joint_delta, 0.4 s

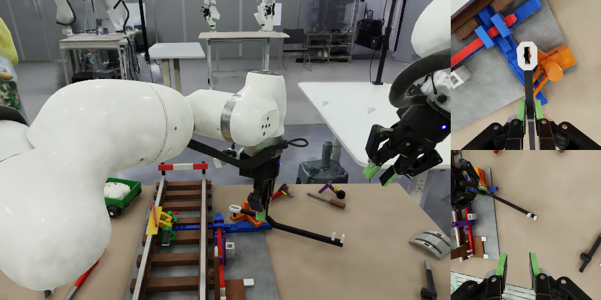R joints -24 -33 21 -139 39 114 -15, 441 -316 240, 22 39 -90, -1 -92 -40, 28. L joints -55 48 22 -59 -18 105 -98, 566 -115 62, -1 0 -100, 91 -42 0, 10. Camera -108 -34 557, 90 1 -43, 1 -100 -1

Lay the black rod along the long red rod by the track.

R500500500500500500500499 L502495497496504500498490
